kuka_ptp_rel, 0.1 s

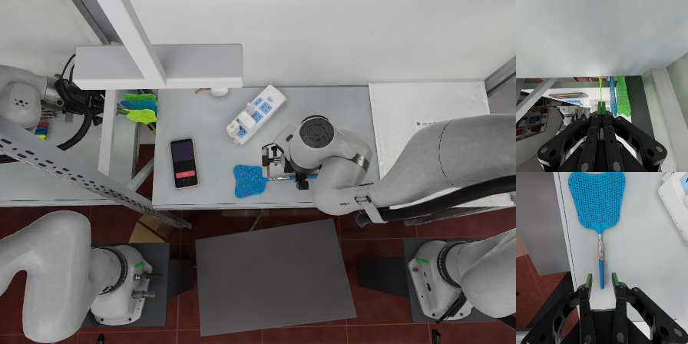R joints 32 14 24 -138 -11 150 -26, 274 -57 345, 0 1 -100, 100 5 0, 45. L joints -90 -57 112 -132 10 135 -72, 477 478 353, 1 -76 -65, 100 0 1, 3. Camera 19 66 1364, 25 0 -97, -2 -100 0

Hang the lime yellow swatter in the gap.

R: PTP_REL {A1 0.09, A2 0.12, A3 -0.03, A4 0.17, A5 -0.04, A6 -0.26, A7 0.11}
R: GRIP(45.8)
L: GRIP(0.0)
